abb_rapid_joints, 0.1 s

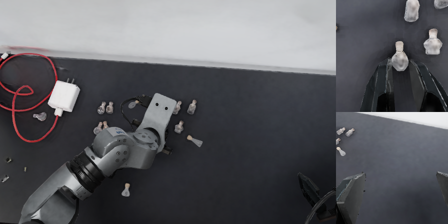R joints 5 -26 -40 -29 1 55 67, 231 -278 155, 73 32 -60, 35 -93 -6, 80. L joints -44 21 -40 15 -71 55 46, 313 28 19, 46 -14 -88, -31 -95 -1, 18. Camera 135 -12 763, 28 3 -96, 10 -100 0
T_ROB_R: MoveAbsJ [5.1,-26.0,-40.2,-29.2,0.5,55.5,66.9], vmax, fine, tool0;
T_ROB_R: g_MoveTo 79.8;
T_ROB_L: MoveAbsJ [-44.4,20.6,-40.0,14.7,-71.1,55.1,45.8], vmax, fine, tool0;
T_ROB_L: g_MoveTo 17.7;

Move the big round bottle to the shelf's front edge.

T_ROB_L: MoveAbsJ [-36.3,25.0,-33.3,-2.6,-81.3,60.3,60.1], vmax, fine, tool0;
T_ROB_L: g_MoveTo 0.0;
